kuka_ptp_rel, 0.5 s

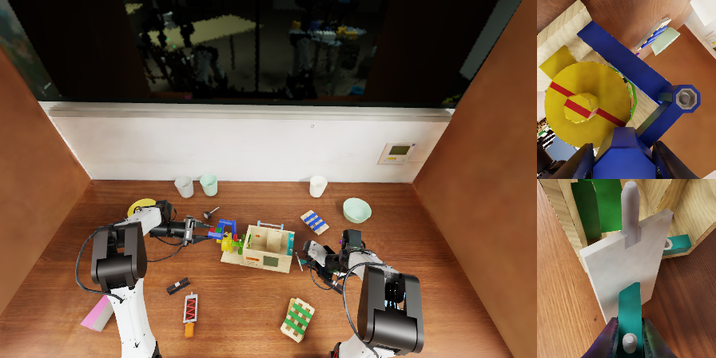R joints -13 95 45 -27 -43 -77, 313 -201 60, 31 63 -71, 92 -38 7, 12. L joints 8 126 87 -55 70 -41, 409 153 109, 11 -94 -33, 76 -13 64, 34. Camera -57 -32 886, 69 -3 -73, -1 -100 3

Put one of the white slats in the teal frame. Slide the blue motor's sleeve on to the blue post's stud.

R: GRIP(0.4)
L: PTP_REL {A1 -0.42, A2 -0.15, A3 -0.49, A4 1.50, A5 0.25, A6 -1.22}
L: GRIP(0.0)
